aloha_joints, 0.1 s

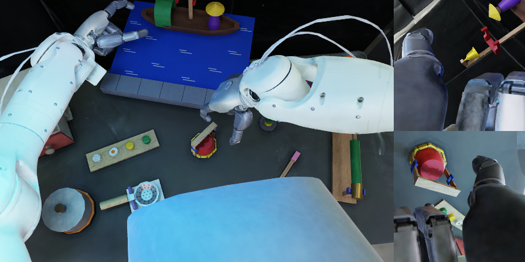R joints 114 -34 -33 98 -79 22 -4, 417 -51 161, -24 -3 -97, -83 -51 22, 77, tips -53 -52 202, -51 -141 201, -20 -77 98, -1 -80 91, 17 -86 81. L joints 84 -30 -2 41 -41 9 8, 692 143 227, 19 -89 -41, 93 30 -21, 95, tips -62 47 198, -65 158 196, -20 75 101, 0 78 94, 18 84 83. Camera 173 44 791, 36 -4 -93, -11 -99 0
[1.464, -0.517, -0.040, 0.708, -0.716, 0.157, 0.148, 1.00, -0.062, 0.047, 0.198, -0.065, 0.158, 0.196, -0.020, 0.075, 0.101, 0.000, 0.078, 0.094, 0.018, 0.084, 0.083, 1.985, -0.593, -0.580, 1.719, -1.375, 0.375, -0.063, 0.81, -0.053, -0.052, 0.202, -0.051, -0.141, 0.201, -0.020, -0.077, 0.098, -0.001, -0.080, 0.091, 0.017, -0.086, 0.081]

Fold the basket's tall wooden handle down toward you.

[1.464, -0.517, -0.040, 0.708, -0.716, 0.157, 0.148, 1.00, -0.062, 0.047, 0.198, -0.065, 0.158, 0.196, -0.020, 0.075, 0.101, 0.000, 0.078, 0.094, 0.018, 0.084, 0.083, 2.020, -0.540, -0.598, 1.732, -1.458, 0.361, -0.036, 0.84, -0.053, -0.052, 0.202, -0.051, -0.140, 0.201, -0.020, -0.077, 0.098, -0.001, -0.080, 0.091, 0.017, -0.086, 0.081]
